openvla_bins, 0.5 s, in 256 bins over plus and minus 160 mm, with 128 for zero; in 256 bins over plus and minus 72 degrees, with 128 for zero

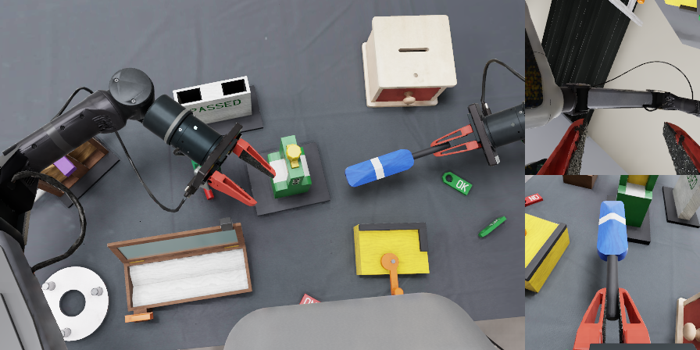R 318 -49 817, -79 30 54, -31 -95 7, 12. L -5 13 688, 82 57 1, 49 -70 52, 53. Camera 921, 0 -22 -98

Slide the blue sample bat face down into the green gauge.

90 121 146 111 123 139 0 128 128 128 128 128 128 138
